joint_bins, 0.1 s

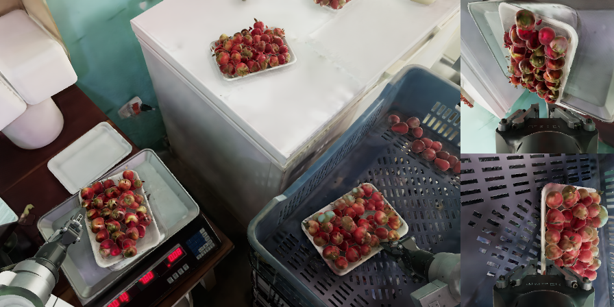R joints -149 -8 83 122 -19 -6 -36, 402 -288 142, 43 23 -87, 68 55 48, 12. L joints 154 -26 -71 -136 69 22 26, 373 389 199, 82 6 -57, -45 69 -57, 14. Camera 153 26 979, 46 7 -88, 14 -99 0

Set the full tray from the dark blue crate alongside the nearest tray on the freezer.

128 127 128 128 129 128 128 0 128 128 128 128 128 128 128 33
